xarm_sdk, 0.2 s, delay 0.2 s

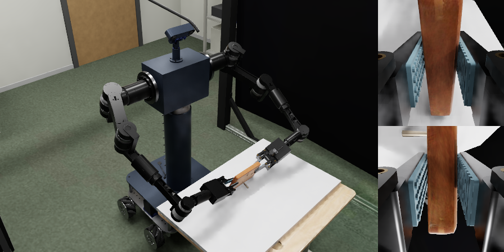R 560 -68 93, -14 93 -33, -94 -2 34, 21. L 558 88 94, -9 -95 -29, -94 -1 34, 21. Base. Camera 1429 -1074 1317, -63 53 -56, 64 77 0
right.set_servo_cartesian([560.1, -68.3, 92.8, 133.9, 61.7, -131.4])
right.set_gripper_position(212)
left.set_servo_cartesian([557.8, 88.4, 93.6, 130.8, -63.3, -43.1])
left.set_gripper_position(214)
base.move(0.0, 0.0, 0.0)

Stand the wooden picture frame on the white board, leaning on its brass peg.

right.set_servo_cartesian([558.7, -66.9, 94.9, 134.1, 62.5, -130.8])
right.set_gripper_position(402)
left.set_servo_cartesian([558.1, 86.9, 93.5, 129.7, -62.7, -42.0])
left.set_gripper_position(403)
